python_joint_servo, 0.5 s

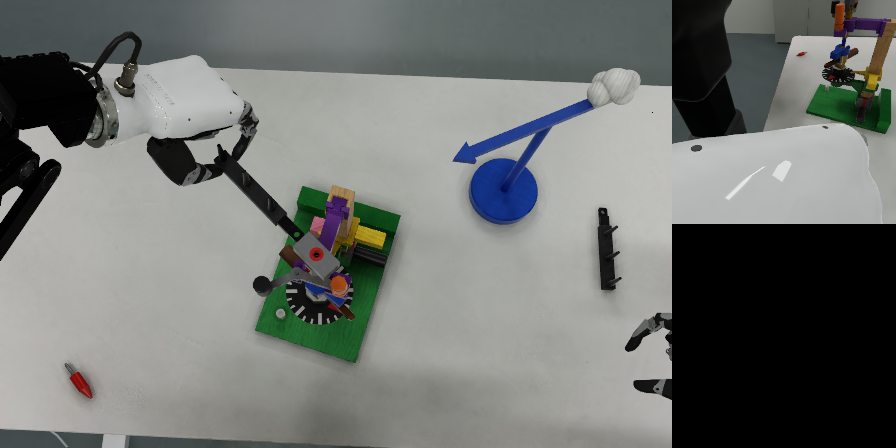R joints 41 -97 21 104 -57 12 37, 285 -295 226, -16 89 -42, 99 16 -3, 30, tips -42 129 184, -42 177 195, -48 131 147, -67 136 137, -87 143 129. L joints -96 43 -13 -70 88 -41 -22, 454 133 300, -25 -29 -92, 74 -67 1, 15, tips 18 115 195, 17 167 199, 28 130 154, 49 134 148, 71 139 144. Camera 195 9 956, 30 2 -96, 6 -100 0
right.servo_j([0.715, -1.701, 0.362, 1.813, -1.003, 0.217, 0.640])
right.gripper.move(0.030)
right.move_thumb(-0.042, 0.129, 0.184)
right.move_index(-0.042, 0.177, 0.195)
right.move_middle(-0.048, 0.131, 0.147)
right.move_ring(-0.067, 0.136, 0.137)
right.move_little(-0.087, 0.143, 0.129)
left.servo_j([-1.675, 0.753, -0.220, -1.215, 1.531, -0.711, -0.383])
left.gripper.move(0.015)
left.move_thumb(0.018, 0.115, 0.195)
left.move_index(0.017, 0.167, 0.199)
left.move_middle(0.028, 0.130, 0.154)
left.move_ring(0.049, 0.134, 0.148)
left.move_little(0.071, 0.139, 0.144)

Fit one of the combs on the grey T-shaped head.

right.gripper.move(0.037)
left.servo_j([-1.686, 0.764, -0.201, -1.264, 1.478, -0.702, -0.329])
left.gripper.move(0.000)
